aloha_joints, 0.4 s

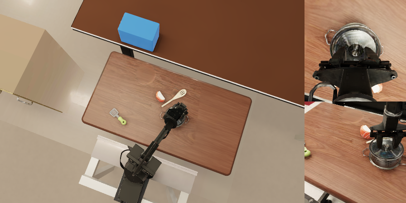R joints -17 10 24 2 59 -46, 281 -87 58, 0 1 -100, -45 89 0, 32. Camera 115 -35 1076, 19 7 -98, 32 -95 0
[-0.291, 0.167, 0.416, 0.032, 1.028, -0.798, 0.62]

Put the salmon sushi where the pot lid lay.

[-0.095, 0.239, 0.256, 0.045, 1.113, -0.826, 0.97]
